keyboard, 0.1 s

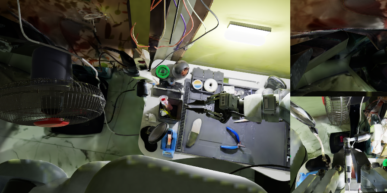R 133 771 159, -90 43 11, 10 -4 99, 12. L -451 813 419, 39 82 42, 74 0 -68, 101. Camera 974, 0 97 24, 100 0 0

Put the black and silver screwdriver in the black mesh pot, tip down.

R> a4 w2 e1 j3 x12
